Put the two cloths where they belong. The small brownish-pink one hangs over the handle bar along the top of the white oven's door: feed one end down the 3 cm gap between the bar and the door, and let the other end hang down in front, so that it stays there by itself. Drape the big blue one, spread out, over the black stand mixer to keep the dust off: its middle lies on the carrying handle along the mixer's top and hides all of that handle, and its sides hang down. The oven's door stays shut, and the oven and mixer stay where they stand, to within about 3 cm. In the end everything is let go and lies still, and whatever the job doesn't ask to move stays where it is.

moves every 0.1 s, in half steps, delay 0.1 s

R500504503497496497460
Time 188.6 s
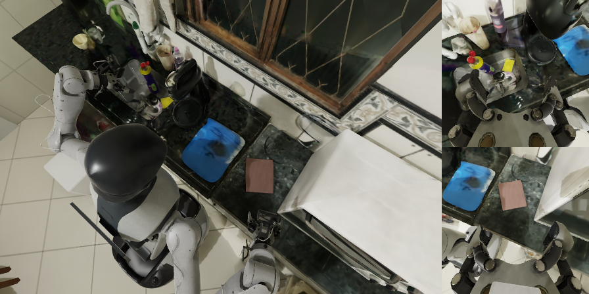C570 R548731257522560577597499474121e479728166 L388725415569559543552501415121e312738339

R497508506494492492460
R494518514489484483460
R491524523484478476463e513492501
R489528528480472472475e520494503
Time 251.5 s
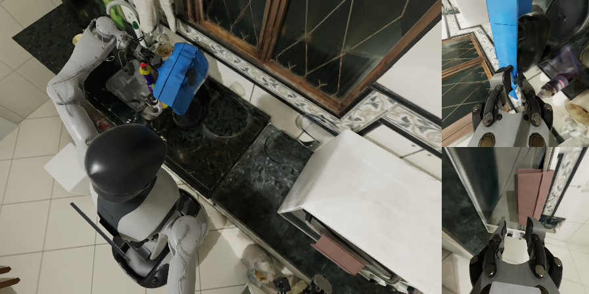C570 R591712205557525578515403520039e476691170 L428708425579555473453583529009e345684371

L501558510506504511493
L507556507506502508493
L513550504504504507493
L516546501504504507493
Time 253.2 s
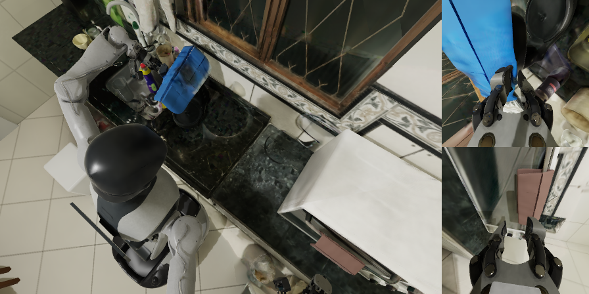C570 R591712205557525578515403520039e476691170 L431724427573563473447577536009e349684373

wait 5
L500502503501502501493
L500504506
L500508511501504504493
L500510517503506506493
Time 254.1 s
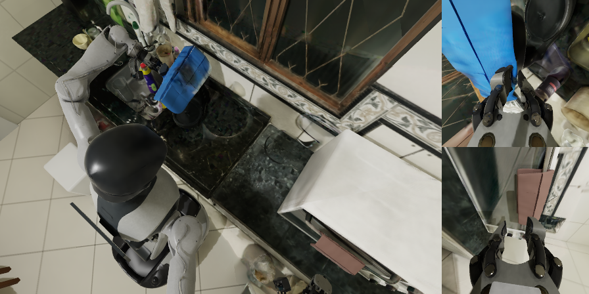C570 R591712205557525578515403520039e476691170 L431725428572564472447576538009e352684374

L501510521504506507493
L501510521504506507493
L501508516501504504493
L499508510500502506493
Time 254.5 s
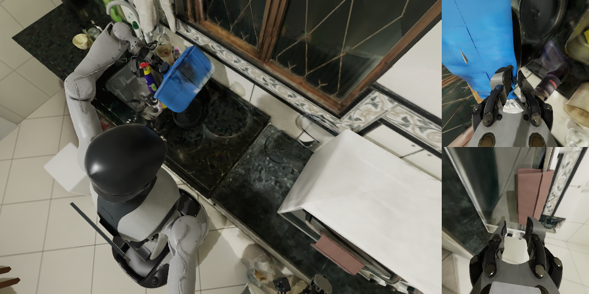C570 R591712205557525578515403520039e476691170 L432726431569567472446573542009e358684375

L494506506
L496502504
L497500503
hold
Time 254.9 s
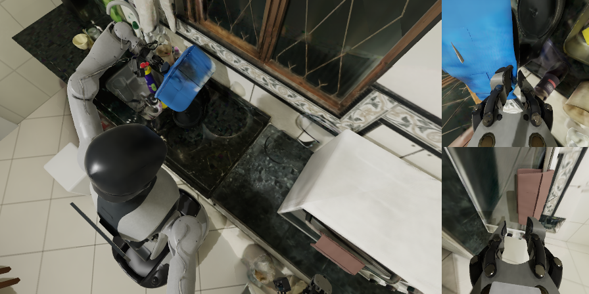C570 R591712205557525578515403520039e476691170 L432727432568568472445572542009e361682375

hold
hold
hold
hold
L500500500500500500538
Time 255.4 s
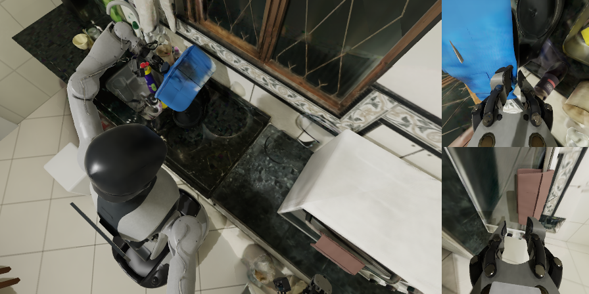C570 R591712205557525578515403520039e476691170 L431727432567569472444572542009e361681375

L500500500500500500538
L500500500500500500530
L500500500500500500510
hold
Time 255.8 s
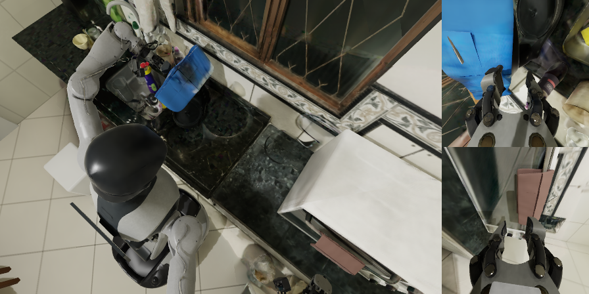C570 R591712205557525578515403520039e476691170 L431727432567569472444572542045e361681375

hold
hold
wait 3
L490494504501496501500
L480488506501492504500
